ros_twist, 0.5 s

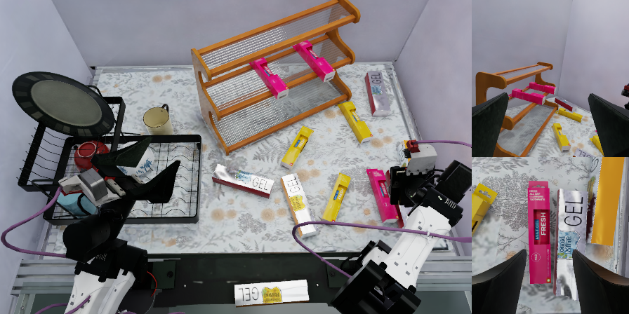R 199 -404 112, 75 -2 -67, 5 -99 9, 53. L 168 187 362, 64 -51 58, -69 -71 13, 91. Camera -183 23 941, 50 1 -86, -1 -100 -2

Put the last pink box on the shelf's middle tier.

right_twist: {linear: {x: -0.015, y: -0.004, z: -0.008}, angular: {x: 0.00, y: 0.01, z: -0.03}}
right_gripper: {position: 0.054}
left_twist: {linear: {x: 0.000, y: 0.000, z: 0.000}, angular: {x: 0.00, y: 0.00, z: 0.00}}
left_gripper: {position: 0.091}
